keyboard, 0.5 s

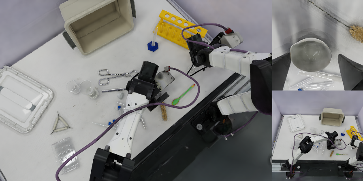R 393 701 359, 88 18 43, -44 1 90, 54. L 40 767 162, 27 95 18, 63 -4 -78, 83. Camera 791, -1 97 24, 100 1 0

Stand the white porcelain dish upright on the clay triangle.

L> a1
